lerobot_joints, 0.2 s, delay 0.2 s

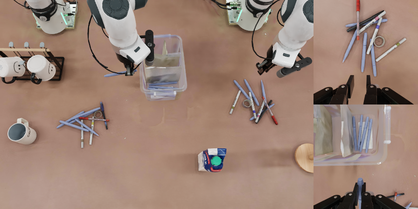R joints -74 -28 113 -106 30 114 -63, 407 -74 232, -1 0 -100, 100 4 -1, 8. L joints -28 -18 20 -155 10 136 -40, 388 471 180, 0 -1 -100, 41 -91 1, 25. Camera 860 38 1059, -35 -1 -94, 1 100 -2
{"right_j1.pos": -74.1, "right_j2.pos": -28.3, "right_j3.pos": 113.4, "right_j4.pos": -106.4, "right_j5.pos": 29.8, "right_j6.pos": 114.5, "right_j7.pos": -63.5, "right_grip.pos": 10, "left_j1.pos": -28.1, "left_j2.pos": -18.5, "left_j3.pos": 19.9, "left_j4.pos": -154.5, "left_j5.pos": 9.8, "left_j6.pos": 136.3, "left_j7.pos": -40.1, "left_grip.pos": 28}

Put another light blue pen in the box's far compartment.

{"right_j1.pos": -81.7, "right_j2.pos": -36.7, "right_j3.pos": 121.0, "right_j4.pos": -91.9, "right_j5.pos": 33.8, "right_j6.pos": 108.8, "right_j7.pos": -59.1, "right_grip.pos": 0, "left_j1.pos": -29.3, "left_j2.pos": -15.1, "left_j3.pos": 20.5, "left_j4.pos": -161.3, "left_j5.pos": 11.2, "left_j6.pos": 146.3, "left_j7.pos": -38.2, "left_grip.pos": 29}
